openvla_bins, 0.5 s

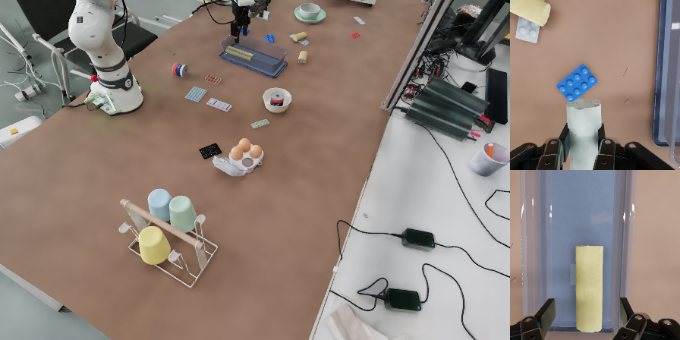R -66 -612 1358, -2 61 79, -44 71 -55, 75. L 40 -780 1451, -4 58 81, -49 70 -52, 31. Camera 848, 4 -59 -81

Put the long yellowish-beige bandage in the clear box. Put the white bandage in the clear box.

154 168 95 130 96 83 216 97 157 105 128 128 128 0
